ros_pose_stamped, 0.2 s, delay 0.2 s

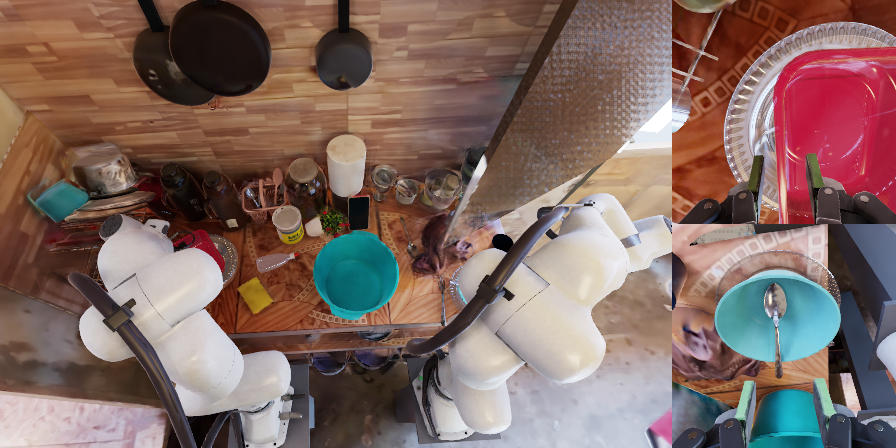R 254 -550 232, 8 41 -91, -99 16 -1, 50. L 402 560 116, 9 -11 -99, 56 -82 14, 38. Camera -91 28 1210, 49 0 -87, -5 -100 -2
right_pose: {position: {x: 0.2545, y: -0.5496, z: 0.2318}, orientation: {x: -0.633, y: 0.744, z: 0.135, w: 0.168}}
right_gripper: {position: 0.0499}
left_pose: {position: {x: 0.4024, y: 0.5601, z: 0.1156}, orientation: {x: 0.953, y: 0.295, z: 0.027, w: 0.065}}
left_gripper: {position: 0.0376}

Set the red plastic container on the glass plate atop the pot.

right_pose: {position: {x: 0.2545, y: -0.5496, z: 0.2320}, orientation: {x: -0.633, y: 0.743, z: 0.135, w: 0.169}}
right_gripper: {position: 0.0502}
left_pose: {position: {x: 0.3911, y: 0.5411, z: 0.2000}, orientation: {x: 0.953, y: 0.293, z: 0.020, w: 0.069}}
